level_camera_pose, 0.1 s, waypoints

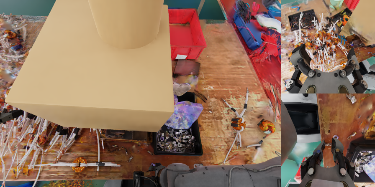R 70 755 -76, -26 97 0, -1 0 100, 21. L -424 409 154, 31 59 75, 93 -2 -37, 121. Camera 802, 1 91 42, 100 -1 0
R517689231474597500499500600021 L394602288531559575593498463121

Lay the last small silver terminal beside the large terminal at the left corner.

R502686241473596497472496596020
